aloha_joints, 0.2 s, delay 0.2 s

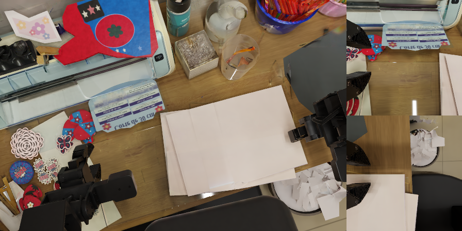R joints 14 -62 18 -110 75 -53 46, 197 -327 31, 0 7 -100, 4 100 7, 28. L joints -11 61 -69 -140 -26 64 -23, 292 176 99, 45 -18 -87, -89 1 -46, 40. Camera 150 23 1172, 16 -5 -98, -31 -95 0
[-0.201, 1.073, -1.198, -2.436, -0.453, 1.113, -0.407, 0.38, 0.251, -1.087, 0.316, -1.914, 1.309, -0.922, 0.799, 0.27]

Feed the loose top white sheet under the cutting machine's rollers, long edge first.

[-0.234, 1.067, -1.142, -2.428, -0.330, 0.999, -0.512, 0.38, 0.251, -1.087, 0.316, -1.914, 1.309, -0.922, 0.798, 0.26]
